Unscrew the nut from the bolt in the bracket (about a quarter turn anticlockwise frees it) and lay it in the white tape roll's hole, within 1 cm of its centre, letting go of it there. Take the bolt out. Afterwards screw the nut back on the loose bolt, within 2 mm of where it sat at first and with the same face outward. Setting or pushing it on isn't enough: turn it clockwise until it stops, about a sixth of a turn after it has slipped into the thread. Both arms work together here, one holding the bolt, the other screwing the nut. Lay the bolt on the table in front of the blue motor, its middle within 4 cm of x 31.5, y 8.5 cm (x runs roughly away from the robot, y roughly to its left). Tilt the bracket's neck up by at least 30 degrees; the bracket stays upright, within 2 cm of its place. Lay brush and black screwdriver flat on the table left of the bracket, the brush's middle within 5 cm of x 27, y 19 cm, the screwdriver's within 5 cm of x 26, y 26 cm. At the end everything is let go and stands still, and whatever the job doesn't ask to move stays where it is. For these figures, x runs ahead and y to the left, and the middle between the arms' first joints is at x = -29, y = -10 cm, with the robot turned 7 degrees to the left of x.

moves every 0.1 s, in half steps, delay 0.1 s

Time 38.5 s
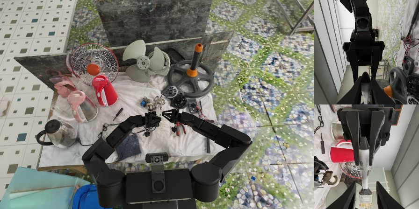C561 R505773386403499526501400501029e613749332 L499774377599506513494600502013e394775319

R540506498492504496494 L429494510509506525490
R538504500494504496500 L433492516511502523490
R532508506486506491500 L431502518511502525490
R527508512477508489500 L429510514510506529490
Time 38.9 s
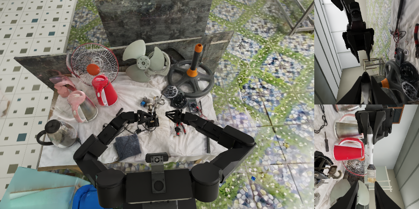C561 R510775386404503528498400506024e615747330 L489772378598518509482598508013e387767319

R525496512484508491500 L433506520509502525490
R523498517485508489500 L428510530509500525490
R521512517477508487500 L426520528508504531490
R517504517485508489500 L432514530507500524490
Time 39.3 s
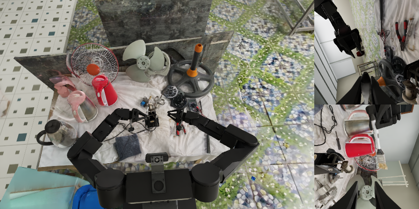C561 R514777388407517531491403524024e617743330 L477774381593537503463591518013e382758320

R517510517483508489500 L430512534507498522490
R515520517475510486500 L426524530508502529490
R513514519483508489500 L432520530507500524490
R507512520483508489500 L430518534507500524490
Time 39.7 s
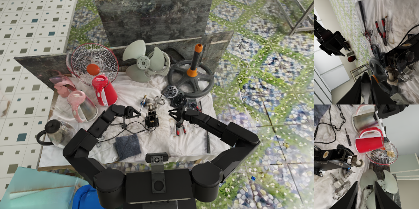C561 R515779390410527533486408537024e617740331 L468776385587550503451584525013e379752321

R507526524475510486500 L426528534508502529490
R501516522482506491500 L434524530505498522490
R493516522481508491500 L432526532507498524490
R493524522475510486500 L428534534510502529490
